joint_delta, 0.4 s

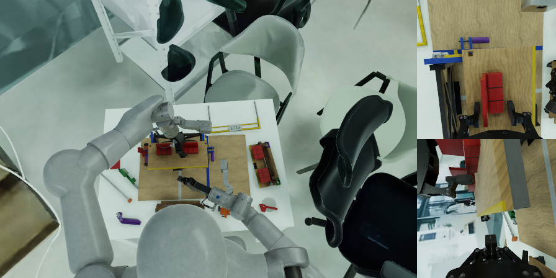R joints -7 26 -33 -103 105 22 0, 360 54 123, 52 84 -16, -9 -13 -99, 0. L joints -96 14 117 -62 -51 32 -62, 473 33 150, -13 -24 -96, -99 3 12, 41. Camera 18 -35 1278, 40 -2 -92, -7 -100 -1

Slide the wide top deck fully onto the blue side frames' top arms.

L469511500495500502470501
